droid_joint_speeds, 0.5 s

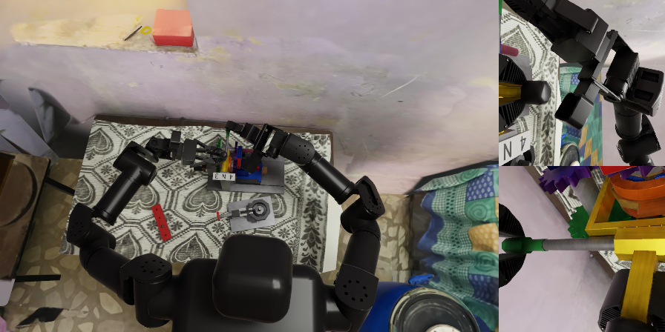R joints -61 -24 66 -81 49 -16 30, 583 107 158, 48 72 -50, -1 58 82, 17. L joints -38 57 -47 -91 49 -1 -64, 447 122 182, -1 -97 -23, -100 1 0, 12. Camera 68 15 1243, 32 1 -95, 6 -100 1

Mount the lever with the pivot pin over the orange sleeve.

[0.00, 0.00, 0.00, 0.00, 0.00, 0.00, 0.00, 1.00, 0.00, 0.00, 0.00, 0.00, 0.00, 0.00, 0.00, 0.75]
